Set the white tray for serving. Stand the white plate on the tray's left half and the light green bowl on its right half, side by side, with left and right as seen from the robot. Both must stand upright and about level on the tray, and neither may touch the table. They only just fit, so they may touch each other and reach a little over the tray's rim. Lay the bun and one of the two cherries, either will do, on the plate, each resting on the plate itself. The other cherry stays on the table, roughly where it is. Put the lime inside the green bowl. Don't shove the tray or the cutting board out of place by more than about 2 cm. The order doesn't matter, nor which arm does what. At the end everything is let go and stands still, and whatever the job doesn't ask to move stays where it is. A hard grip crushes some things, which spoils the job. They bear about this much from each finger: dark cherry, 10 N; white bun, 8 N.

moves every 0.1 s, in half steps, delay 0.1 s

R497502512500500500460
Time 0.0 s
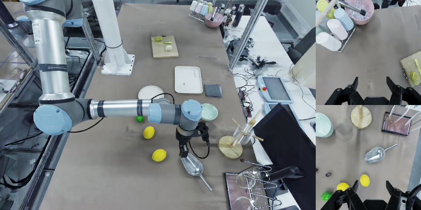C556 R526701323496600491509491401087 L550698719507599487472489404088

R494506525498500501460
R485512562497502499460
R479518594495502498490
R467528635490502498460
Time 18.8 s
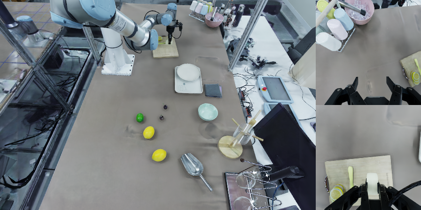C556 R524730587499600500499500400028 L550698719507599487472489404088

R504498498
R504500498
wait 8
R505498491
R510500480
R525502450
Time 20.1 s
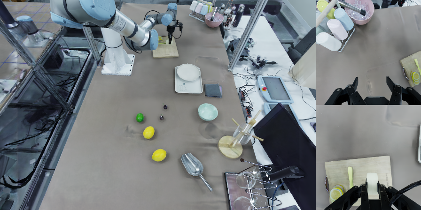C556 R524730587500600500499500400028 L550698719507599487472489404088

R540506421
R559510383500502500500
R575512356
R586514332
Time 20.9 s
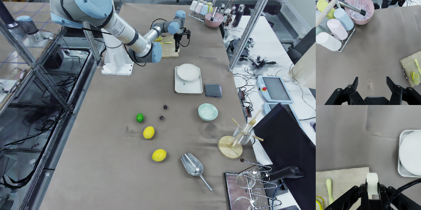C556 R541733555500600500498500400028 L550698719507599487472489404088

R601514303500504500500
R595514315
R589512324
R576512348
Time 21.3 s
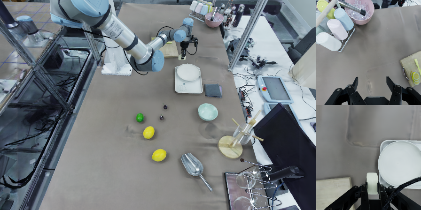C556 R553734533500600500497500400028 L550698719507599487472489404088

R566510369
R550508401
R536506427
R522504454
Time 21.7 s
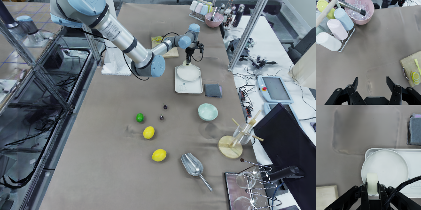C556 R561735518500600500496500400028 L550698719507599487472489404088

R512502470
R507502481
R503502488
R501502493
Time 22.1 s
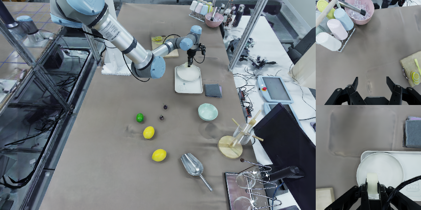C556 R562736515500600500496500400028 L550698719507599487472489404088

R500502496
hold
hold
hold
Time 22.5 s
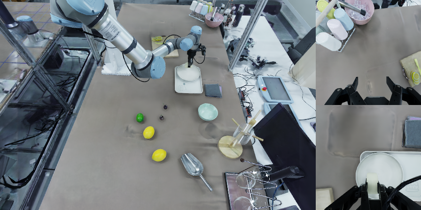C556 R562736514500600500496500400028 L550698719507599487472489404088

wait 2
R499510498
R500520496
R498542492
R497560490
R497566493
R496566495
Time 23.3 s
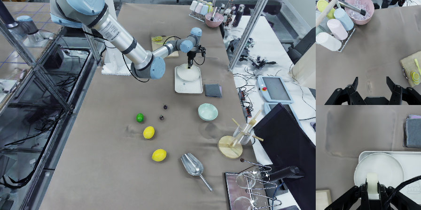C556 R563740514500600501496501400028 L550698719507599487472489404088

R496554497
R497542499
R497528504
R498518505
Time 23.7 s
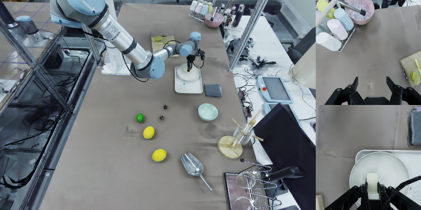C556 R563746513500600500496500400028 L550698719507599487472489404088

R498510505500500500518
R498506505500500500518
R497504504500500500518
R497504504500500500518
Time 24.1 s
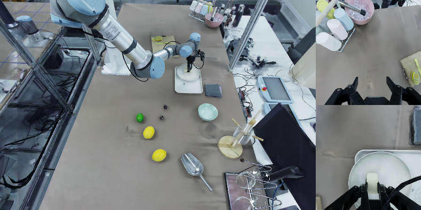C556 R563747513500600500496500400040 L550698719507599487472489404088

R497502504500500500506
R497502504
hold
hold
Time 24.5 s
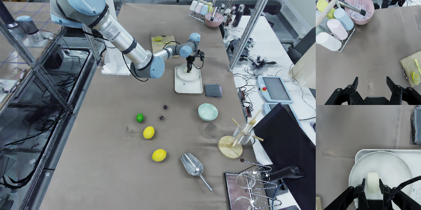C556 R562748513500600500496500400047 L550698719507599487472489404088

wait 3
R502488499
R502476499
R503442492498498501481
R503412483497498499481
R508402434496490500481
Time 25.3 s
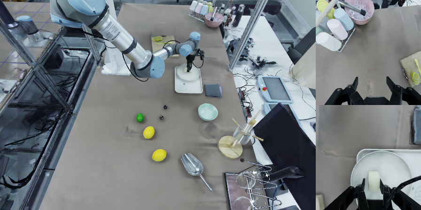C556 R562744514500600500497500400047 L550698719507599487472489404088

R512400390491482500490
R517422346488470499493
R521444313484464499500
R523466294481456498500
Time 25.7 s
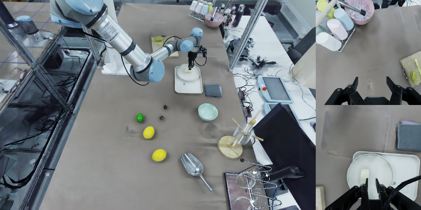C556 R564733500500600496505496400027 L550698719507599487472489404088

R525480282480452496500
R526486277478448495500
R526490275478446495500
R525492273477444493500
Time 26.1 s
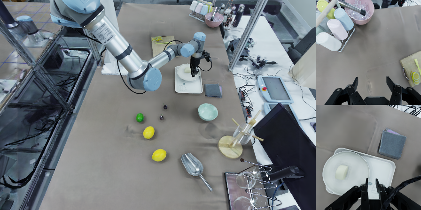C556 R567731475503599488525488404027 L550698719507599487472489404088

R525492273479444492500
R525492273478446491500
R526492275480448490500
R524492287482454491500
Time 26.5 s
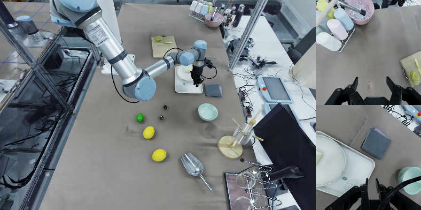C556 R570730448510598481546478414027 L550698719507599487472489404088

R523492298484458490500
R521494326488466493500
R517494350490472494500
R513494388493480495500
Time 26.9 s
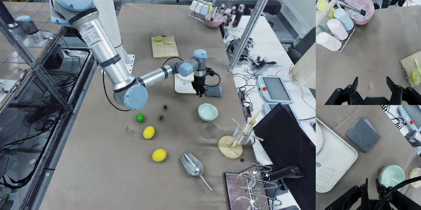C556 R572730425517596477559471424027 L550698719507599487472489404088

R510494415496486495500
R507496446498492496500
R504496467
R502498481
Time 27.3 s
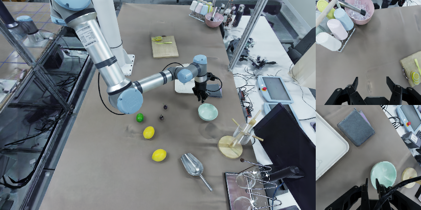C556 R573730416520595477563469428027 L550698719507599487472489404088

R501498488
R501498493
R501496493
R500496496
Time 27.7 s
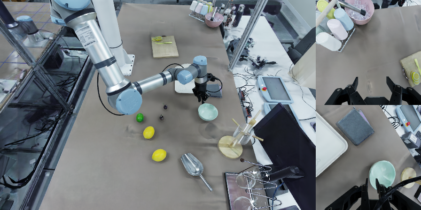C556 R574730415521595477563469429027 L550698719507599487472489404088

R501498497
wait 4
R499512503
R498522505
R501544502
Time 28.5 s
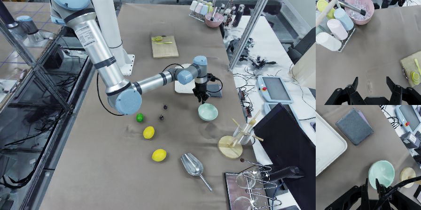C556 R574730414521595477563469428027 L550698719507599487472489404088

R504564503
R506570499
R509570496
R508556494
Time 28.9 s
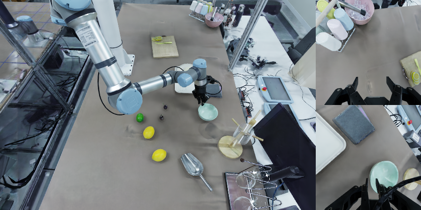C556 R574737414521595477563469428027 L550698719507599487472489404088

R506544495
R504530498
R502518499
R501510502
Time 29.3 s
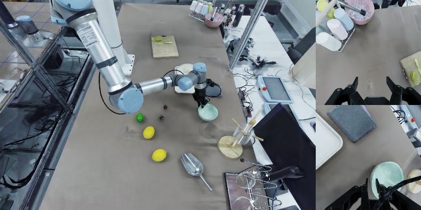C556 R575741413521595477563469428027 L550698719507599487472489404088

R501506502
R499504503
R499504503
R499504503
hold
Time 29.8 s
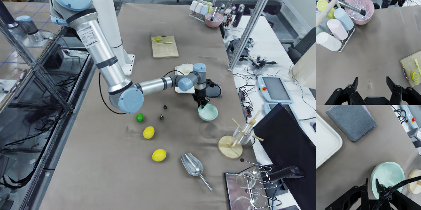C556 R575742413521595477563469428027 L550698719507599487472489404088

hold
hold
hold
hold
R500498500500500500472
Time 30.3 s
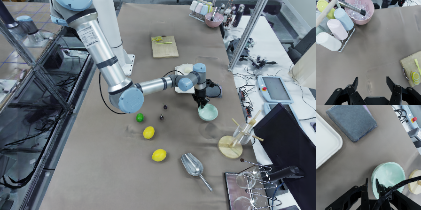C556 R575742414521595477563469429027 L550698719507599487472489404088

R500498500500500500472
R500498500500500500472
hold
R500498500500500500485
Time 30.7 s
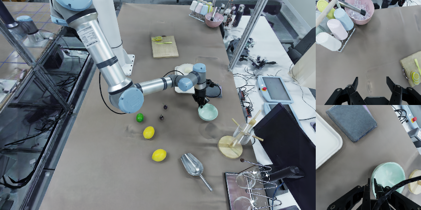C556 R575742414521595477563469429004 L550698719507599487472489404088

hold
R500490500
R500480500
R498456501
R498432501
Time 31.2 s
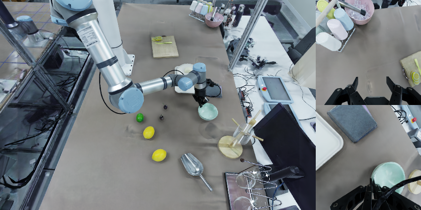C556 R575741414521595477563469429004 L550698719507599487472489404088

R481418535500496500496
R466412567500492500496
R445430613500486500496
R428452645500482500496
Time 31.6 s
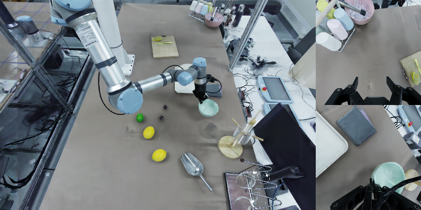C556 R573731419521595478564469430004 L550698719507599487472489404088

R416476671500478500496
R410490683500476500496
R408500688500474500496
R408504692500472500496
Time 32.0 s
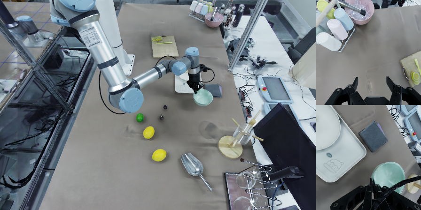C556 R563728440523595480570469436004 L550698719507599487472489404088

R414506681500476500496
R418506668500478500496
R431504644500482500496
R441504621500486500496
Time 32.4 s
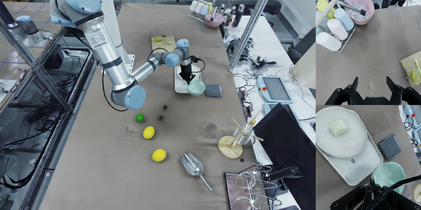C556 R553728461525595482577469444004 L550698719507599487472489404088

R455504592500490500496
R466502567500494500496
R479502543
R488502526
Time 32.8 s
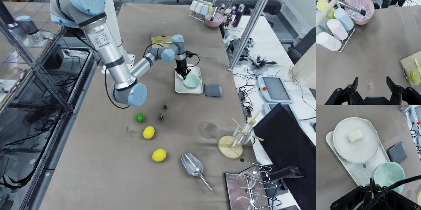C556 R548729471526595483579469447004 L550698719507599487472489404088

R493502514
R497502508
R498500505
hold
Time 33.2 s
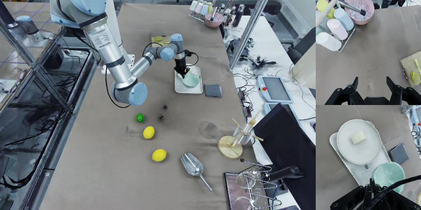C556 R547729473526595483579469447004 L550698719507599487472489404088

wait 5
R502512499
R504522500
R507542501
R507560501
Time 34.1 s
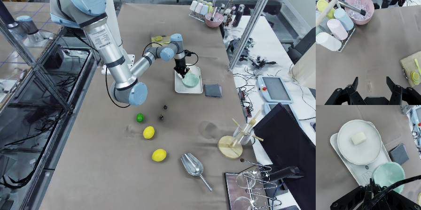C556 R547730474526595483579469447004 L550698719507599487472489404088

R505564502
R504564500
R502552499
R502540499
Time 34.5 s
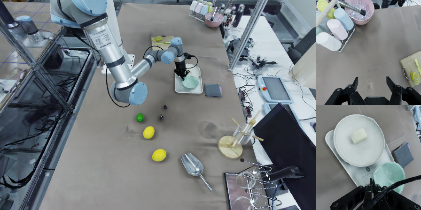C556 R548737474526595483579469447004 L550698719507599487472489404088

R501528497
R502518499
R501510497500500500516
R500506500500500500516
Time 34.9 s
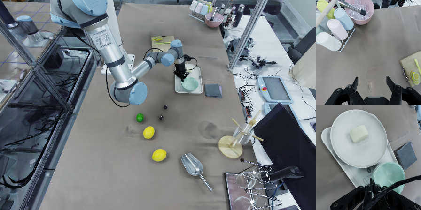C556 R548740474526595483579469447004 L550698719507599487472489404088

R500504500500500500516
R499504498500500500516
R499504498500500500506
hold
